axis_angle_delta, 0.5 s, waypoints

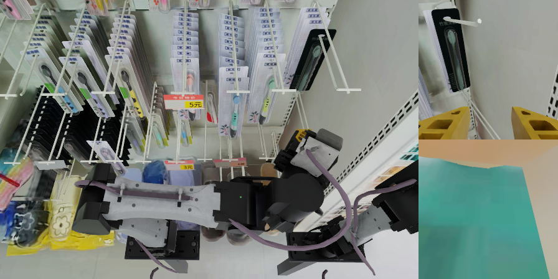R 270 -508 789, 83 -1 -56, -2 -100 -2, 94. L 134 -115 869, 86 -50 -5, -50 -86 -5, 32. Camera -151 80 1371, 49 2 -87, 1 -100 -2

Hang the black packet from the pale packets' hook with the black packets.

right position: 0.0 0.0 0.0
left position: 1.2 -1.7 1.7; rotation: -0.48 -0.37 0.79 4.5; gripper: 3.1
